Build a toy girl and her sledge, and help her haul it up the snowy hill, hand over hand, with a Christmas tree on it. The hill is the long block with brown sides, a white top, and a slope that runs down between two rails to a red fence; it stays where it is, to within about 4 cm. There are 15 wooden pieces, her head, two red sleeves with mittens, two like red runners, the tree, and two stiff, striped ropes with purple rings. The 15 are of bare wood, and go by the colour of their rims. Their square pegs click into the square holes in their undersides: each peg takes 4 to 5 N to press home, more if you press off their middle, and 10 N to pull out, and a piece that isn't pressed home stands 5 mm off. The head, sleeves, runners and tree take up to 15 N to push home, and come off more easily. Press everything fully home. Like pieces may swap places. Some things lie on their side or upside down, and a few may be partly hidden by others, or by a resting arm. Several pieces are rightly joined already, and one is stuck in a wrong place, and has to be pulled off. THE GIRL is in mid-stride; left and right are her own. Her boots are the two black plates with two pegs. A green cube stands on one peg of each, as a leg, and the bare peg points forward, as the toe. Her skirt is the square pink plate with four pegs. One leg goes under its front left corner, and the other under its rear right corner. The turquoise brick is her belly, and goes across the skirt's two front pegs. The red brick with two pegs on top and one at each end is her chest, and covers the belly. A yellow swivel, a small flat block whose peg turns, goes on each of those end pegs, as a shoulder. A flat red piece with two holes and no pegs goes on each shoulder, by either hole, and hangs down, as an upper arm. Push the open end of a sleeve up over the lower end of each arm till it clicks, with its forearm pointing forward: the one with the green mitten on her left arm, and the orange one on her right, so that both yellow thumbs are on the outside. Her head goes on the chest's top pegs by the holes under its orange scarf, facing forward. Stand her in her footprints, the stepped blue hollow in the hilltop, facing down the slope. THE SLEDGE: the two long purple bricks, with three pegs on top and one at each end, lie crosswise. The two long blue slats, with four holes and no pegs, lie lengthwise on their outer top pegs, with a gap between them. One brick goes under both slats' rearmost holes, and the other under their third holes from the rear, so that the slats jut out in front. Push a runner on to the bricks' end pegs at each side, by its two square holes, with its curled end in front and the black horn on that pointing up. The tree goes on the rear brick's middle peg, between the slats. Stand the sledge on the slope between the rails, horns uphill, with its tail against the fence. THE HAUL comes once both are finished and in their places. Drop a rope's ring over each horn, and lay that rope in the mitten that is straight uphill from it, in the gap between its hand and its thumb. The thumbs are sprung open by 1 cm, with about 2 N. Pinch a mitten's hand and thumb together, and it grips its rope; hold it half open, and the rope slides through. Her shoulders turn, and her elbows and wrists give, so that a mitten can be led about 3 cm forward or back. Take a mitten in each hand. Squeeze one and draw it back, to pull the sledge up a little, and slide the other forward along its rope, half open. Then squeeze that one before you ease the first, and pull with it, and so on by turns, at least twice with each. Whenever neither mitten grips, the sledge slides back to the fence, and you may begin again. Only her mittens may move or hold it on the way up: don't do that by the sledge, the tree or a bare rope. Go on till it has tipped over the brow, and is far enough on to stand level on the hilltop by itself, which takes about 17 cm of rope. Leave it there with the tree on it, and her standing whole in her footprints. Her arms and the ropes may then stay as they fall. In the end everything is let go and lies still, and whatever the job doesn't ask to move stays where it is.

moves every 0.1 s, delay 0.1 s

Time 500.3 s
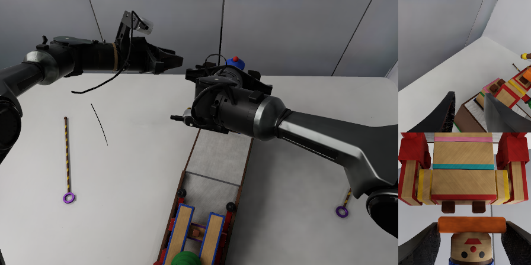C554 R520609367521553582404496527059 L490611382585536539552462423026

R503498501
R503499501
R503499501
R503499501
R503499501
R502499500
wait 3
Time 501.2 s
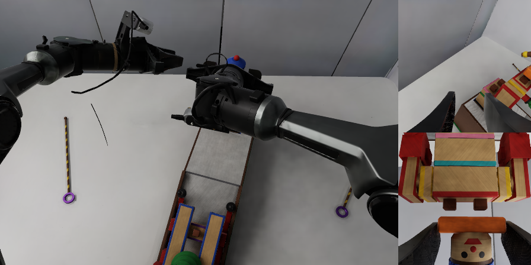C554 R520609367521553582404497527059 L490611382585536539552462423026

hold
R505501504500502498490
R509502508500504497490
R508504508500503498490
R504509505
R500509502
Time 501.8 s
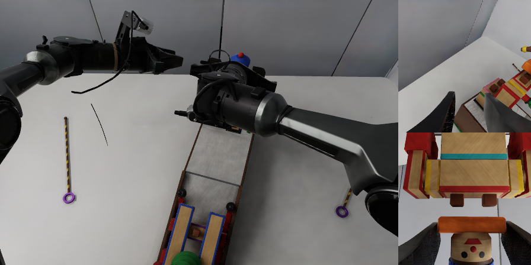C554 R523608369524552582405498530059 L490611382585536539552462423026

R499509501
R499508500
R498508500
R498508500
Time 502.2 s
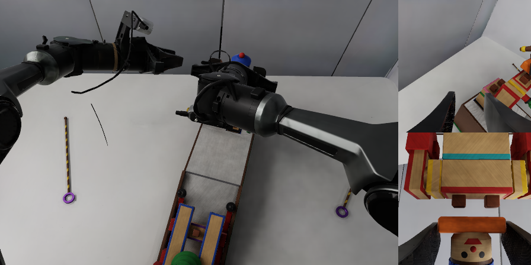C554 R523608369525552582405498530059 L490611382585536539552462423026

R498507501
R498507501
R498507501
R498507500
R498507500
R498506501
R498506500
R498506500
R498505500
R498505500
R498505500
R498505500
R498505500
R498504500
R499503500
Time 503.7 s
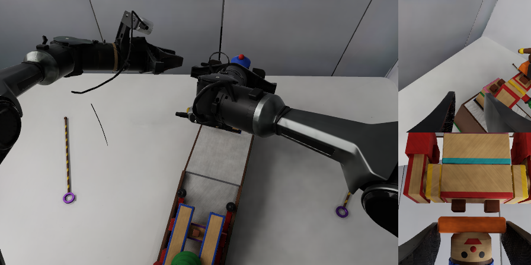C554 R523610369525552582405499530059 L490611382585536539552462423026

hold
hold
hold
hold
R496497498500499501490
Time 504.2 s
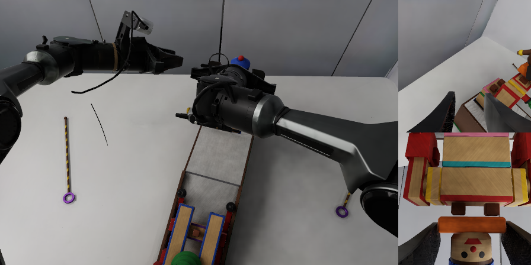C554 R523610369525552581405499530059 L490611382585536539552462423026

R493495496501498502490
R496497497
R498499498500499501490
R500498499
R500496499
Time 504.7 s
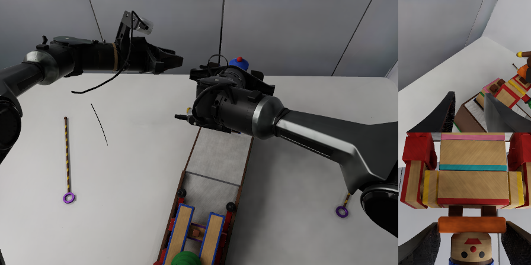C554 R522611369524552582404498529059 L490611382585536539552462423026

R500496499
R500496499
R500496499
R500496499
R500497499
R500497499
R500498499
hold
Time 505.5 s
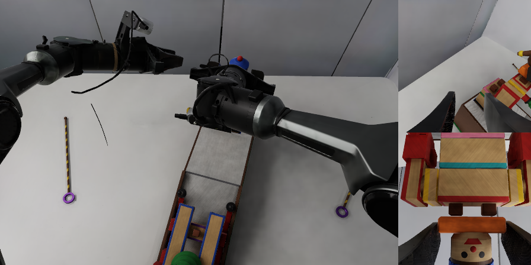C554 R522610368524552582404498529059 L490611382585536539552462423026

hold
R499499498
R497500497
R498500498
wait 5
R501502500
R501503500
R501504500
R501506500
R501507500
R501509500
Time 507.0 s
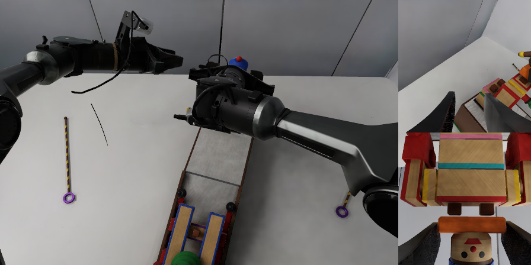C554 R522610368524552582404498529059 L490611382585536539552462423026

R501507500
R500506501
R499506500
R500506500
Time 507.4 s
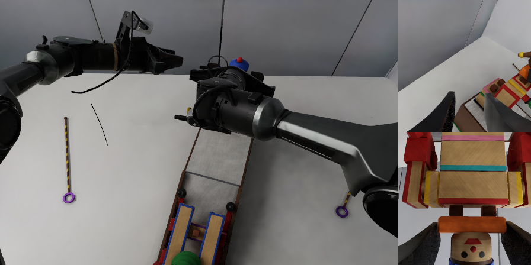C554 R522611368524552582404498529059 L490611382585536539552462423026

R499506500
R499506500
R499506500
R499506500
R499506500
R499506500
R499505500
R500505500
R500504500
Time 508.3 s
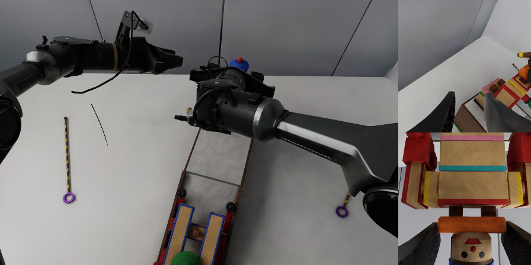C554 R522611368524552582404497529059 L490611382585536539552462423026

R500504500
R500504500
R500504500
R500504500
R500504500
R500504500
R500503500
R500503500
R500503500
R500503500
R500503500
R500502500
R500502500
R500502500
R500502500
R500502499
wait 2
R500504500
R500506500
R501521498496500500490
R502537496493501499490
R503546493490502498490
R504554491488502497490
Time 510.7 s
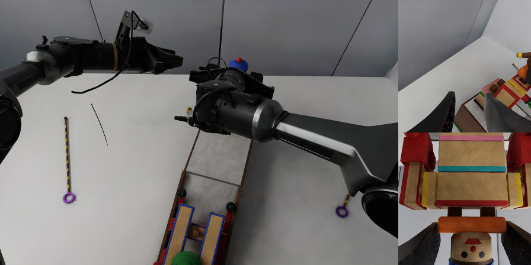C554 R522611368524551583404498529059 L490611382585536539552462423026

R504560489486502497490
R505567487485503497490
R506567486485503497490
R506569485484503497490
R506569486484503497490
R506568486484503497490
R504544491490502498490
R501521496495500500490
R500510499498500501490
R499500501500499501490
R499505500
R500508499
R500509499
R500509499
R500509499
R500509499
R500509499
R500509499
R500509499
R500509499
R500509499
R500509499
R500509499
R500507500
R500505500
R502527497493501499490
R503549493489501498490
R505562490485502497490
R506576486482503496490
R508584483480503495490
R510592479478504495490
R511595478477505495490
R512598476476505494490
R512597476477505494490
R512596477477505494490
R507563486485503497490
R503531495492501499490
R501514499497500500490
R500497502501499502490
R499505502
R500510501
R500510500
R500511500
R500511500
R500510500
R500511500
R500511500
R500510500
R500511500
R500511500
R500510500
R500511500
R500504500499500500514
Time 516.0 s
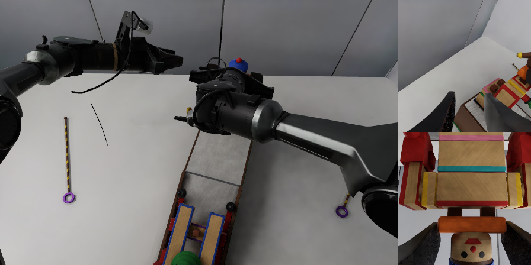C554 R522611368524550583404497529059 L490611382585536539552462423026

R501497500500500500500
R501498500500500500508
R501489501
R501489501
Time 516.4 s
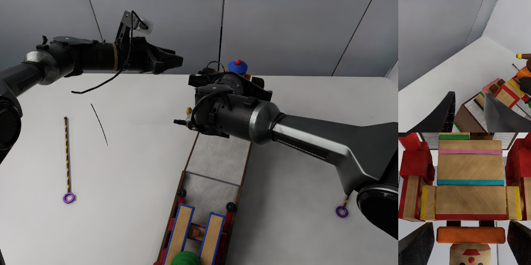C554 R521614368523552582404498529071 L490611382585536539552462423026

R501489501
R501489501
R501489501
R502489501
R502486501
R502483501
R502477502
R503472502
R504474502
